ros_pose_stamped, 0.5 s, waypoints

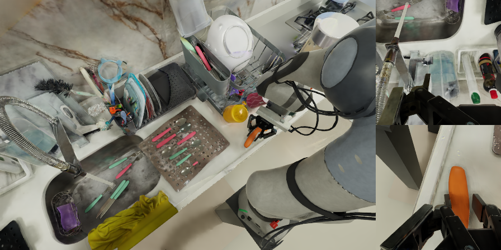R 218 -490 224, -11 51 -85, 96 28 5, 35. L 346 352 594, 48 2 -88, 2 100 3, 87. Camera 131 -47 1014, 36 -26 -90, -58 -81 0
right_pose: {position: {x: 0.2184, y: -0.4897, z: 0.2240}, orientation: {x: -0.570, y: -0.775, z: -0.181, w: 0.203}}
right_gripper: {position: 0.0354}
left_pose: {position: {x: 0.3457, y: 0.3521, z: 0.5944}, orientation: {x: 0.013, y: 0.968, z: 0.012, w: 0.249}}
left_gripper: {position: 0.0875}

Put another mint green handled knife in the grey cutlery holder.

right_pose: {position: {x: 0.2196, y: -0.4967, z: 0.2690}, orientation: {x: -0.572, y: -0.775, z: -0.179, w: 0.200}}
right_gripper: {position: 0.0352}
left_gripper: {position: 0.0877}
